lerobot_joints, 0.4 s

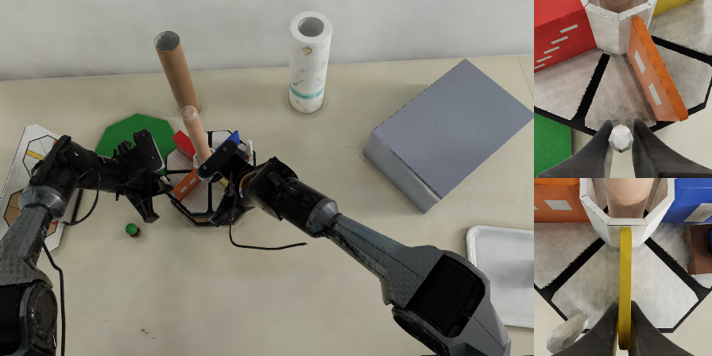R joints 49 120 -97 -2 44 4, 361 78 117, 33 29 -90, 69 -72 2, 6. L joints 3 106 -70 -37 54 94, 382 222 120, 20 -46 -87, -93 -37 -1, 13. Camera 70 22 865, 39 0 -92, -5 -100 -2
{"right_j1.pos": 49.2, "right_j2.pos": 120.5, "right_j3.pos": -96.5, "right_j4.pos": -1.6, "right_j5.pos": 44.4, "right_j6.pos": 4.3, "right_grip.pos": 6, "left_j1.pos": 3.3, "left_j2.pos": 105.8, "left_j3.pos": -69.5, "left_j4.pos": -36.6, "left_j5.pos": 54.1, "left_j6.pos": 93.7, "left_grip.pos": 13}

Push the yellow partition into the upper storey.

{"right_j1.pos": 49.3, "right_j2.pos": 120.3, "right_j3.pos": -96.3, "right_j4.pos": -1.7, "right_j5.pos": 44.4, "right_j6.pos": 4.4, "right_grip.pos": 17, "left_j1.pos": 3.2, "left_j2.pos": 105.7, "left_j3.pos": -69.5, "left_j4.pos": -36.5, "left_j5.pos": 54.5, "left_j6.pos": 94.2, "left_grip.pos": 0}
